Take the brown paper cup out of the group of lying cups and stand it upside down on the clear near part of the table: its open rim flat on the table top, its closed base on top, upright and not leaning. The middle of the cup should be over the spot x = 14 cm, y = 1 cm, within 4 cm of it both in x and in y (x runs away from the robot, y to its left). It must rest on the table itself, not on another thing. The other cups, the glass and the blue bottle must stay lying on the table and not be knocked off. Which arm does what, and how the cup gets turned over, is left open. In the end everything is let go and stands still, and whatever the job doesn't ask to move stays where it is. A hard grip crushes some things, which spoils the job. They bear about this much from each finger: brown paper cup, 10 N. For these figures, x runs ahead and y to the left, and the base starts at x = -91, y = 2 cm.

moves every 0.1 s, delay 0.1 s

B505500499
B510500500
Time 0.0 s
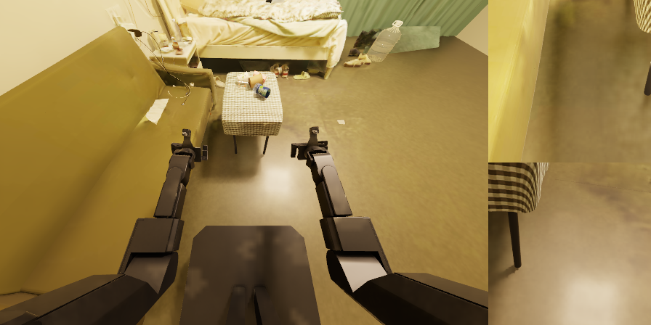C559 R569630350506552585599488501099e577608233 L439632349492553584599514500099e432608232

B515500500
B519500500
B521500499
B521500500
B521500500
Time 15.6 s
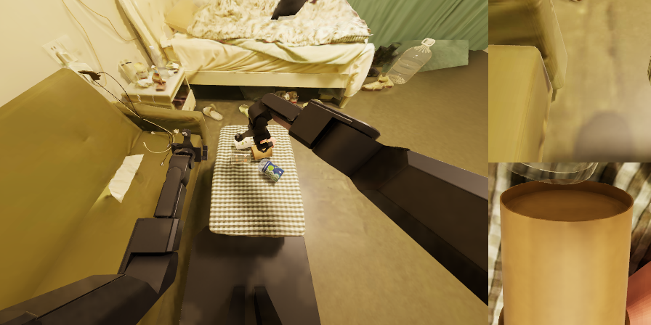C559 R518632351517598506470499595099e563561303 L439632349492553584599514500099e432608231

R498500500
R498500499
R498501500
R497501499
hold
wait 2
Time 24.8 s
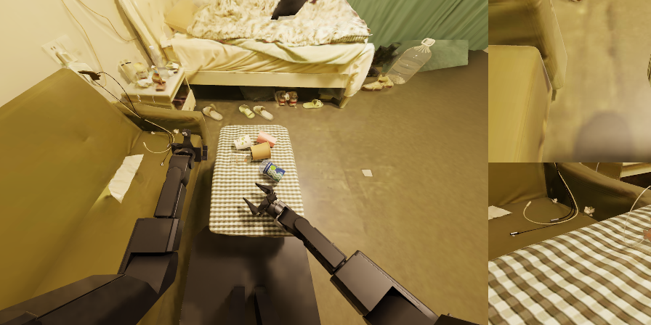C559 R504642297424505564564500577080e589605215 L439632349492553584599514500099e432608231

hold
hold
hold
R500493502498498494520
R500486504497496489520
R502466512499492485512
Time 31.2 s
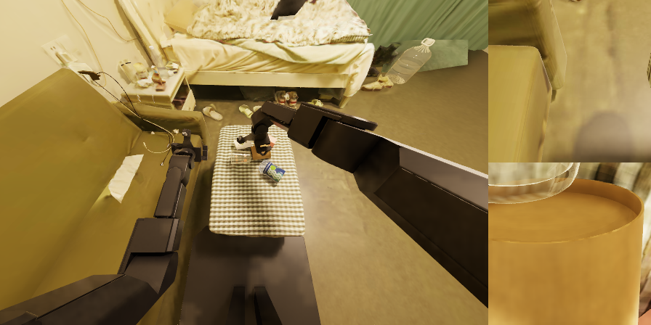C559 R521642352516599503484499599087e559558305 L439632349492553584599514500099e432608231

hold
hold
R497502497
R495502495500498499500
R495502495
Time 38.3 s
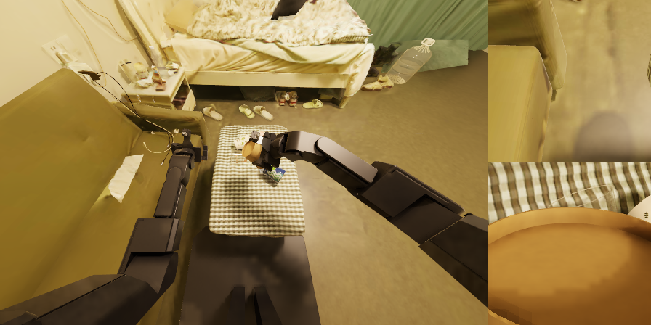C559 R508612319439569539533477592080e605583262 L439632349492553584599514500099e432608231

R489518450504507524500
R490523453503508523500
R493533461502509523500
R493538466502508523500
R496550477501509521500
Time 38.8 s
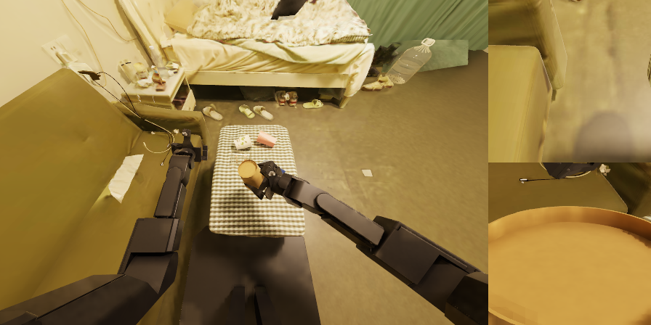C559 R504620301422530555553485584080e605595236 L439632349492553584599514500099e432608231

R495553483501510522500e470522463
R497552490499508517500e470519476
R499550493497507511500
R500538496498504505500
R499530496497502500500
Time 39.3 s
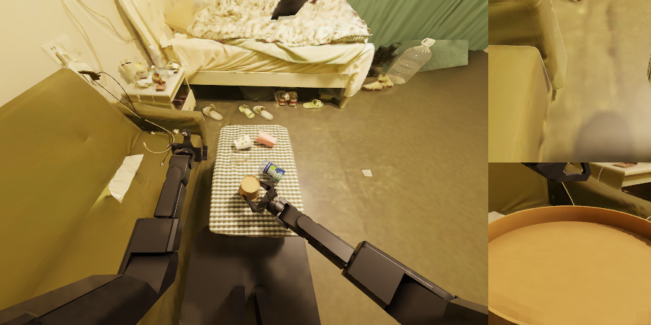C559 R504638298423505564564498577080e597601224 L439632349492553584599514500099e432608231

R497517496
R496508496
R494502495
R493502495
R493502495
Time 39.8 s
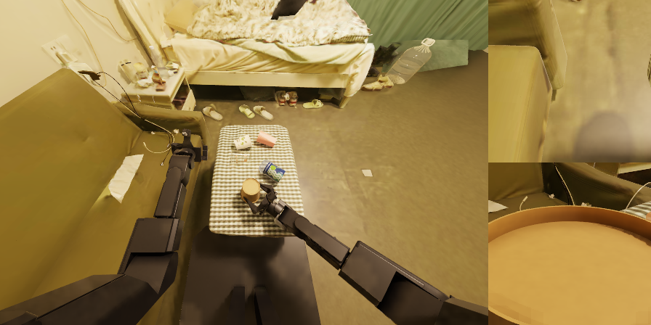C559 R504642297424507565565498576080e595602224 L439632349492553584599514500099e432608231

R495501497
R499501498
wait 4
R500504499
R500507499
R499507499
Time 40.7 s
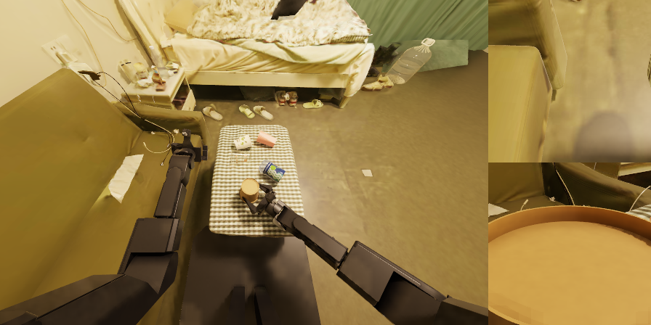C559 R504643297424506565565498576080e594603224 L439632349492553584599514500099e432608231

R498505499
R497503500
R497504500
R498504500
R498504500
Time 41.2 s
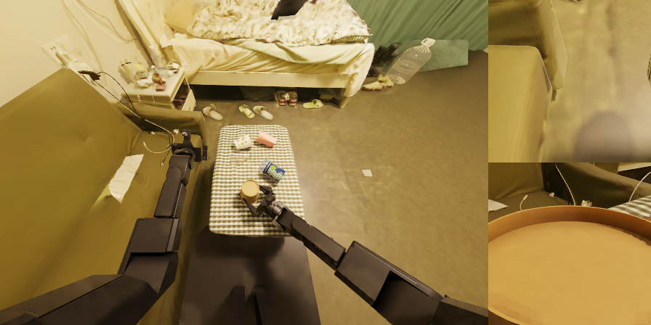C559 R504645297424506565565499576080e593603224 L439632349492553584599514500099e432608231

R498506500
R500500500500500500500
hold
hold
hold
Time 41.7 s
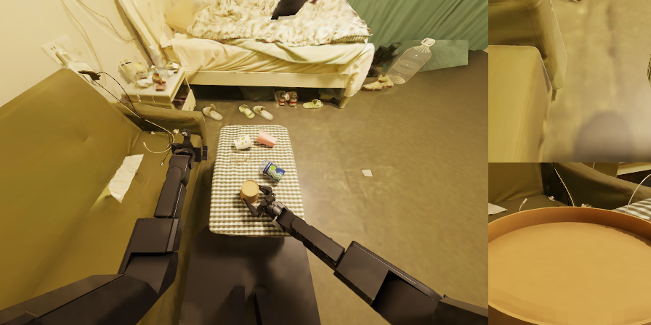C559 R504645297425505565565499576080e593603224 L439632349492553584599514500099e432608231

R500499501500500500519
R500500501500500500519
R500499500501500501513
hold
hold
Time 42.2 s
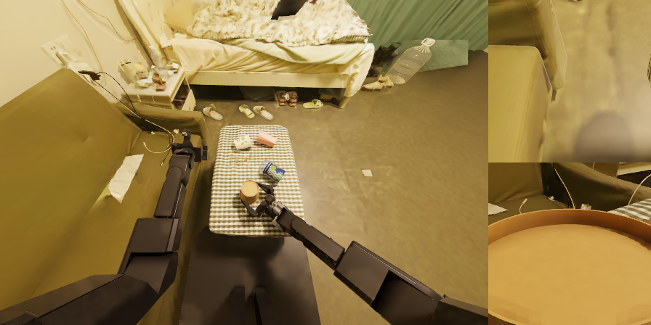C559 R504645297425505565565499576098e595602223 L439632349492553584599514500099e432608231

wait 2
R507495494
R515489488
R527475479
R537469471
R539459472
R534452476
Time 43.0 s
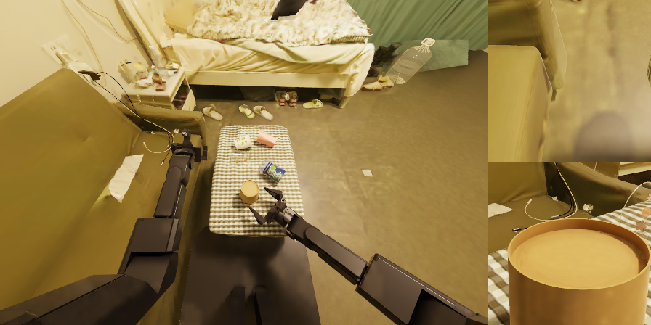C559 R515637286424507565565499576098e604597216 L439632349492553584599514500099e432608231

R519464488
R507481496
R502495502
R502497503
R502497503
R502497503
R502497503
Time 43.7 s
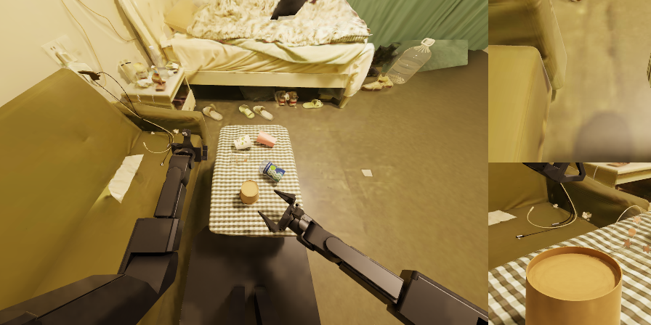C559 R519629283424505565565499576098e612590211 L439632349492553584599514500099e432608231

R501497502
R501498501
hold
hold
hold
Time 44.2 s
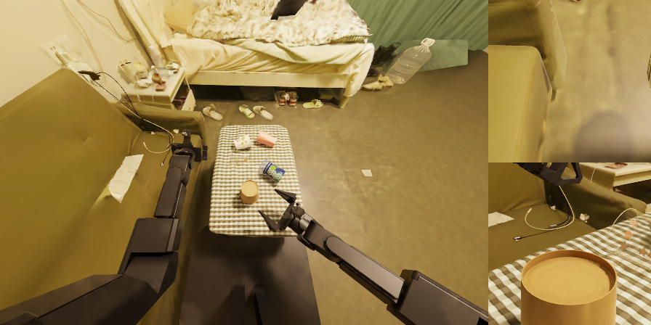C559 R520628283424505565565499576098e612590211 L439632349492553584599514500099e432608231

hold
hold
hold
hold
hold
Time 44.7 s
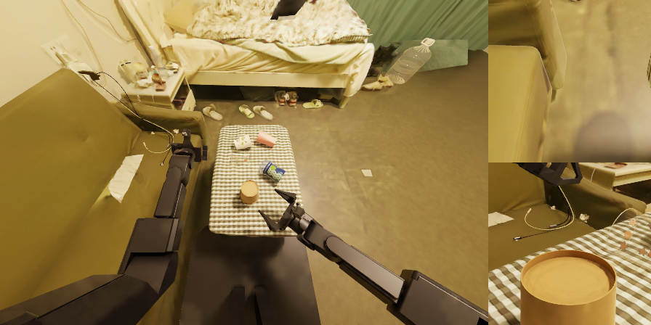C559 R520628283424505565565499576098e612590211 L439632349492553584599514500099e432608231

hold
hold
hold
hold
hold
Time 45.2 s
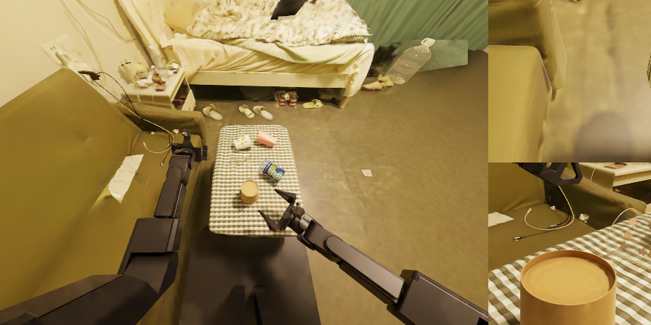C559 R520628283424505565565499576098e612590211 L439632349492553584599514500099e432608231

done
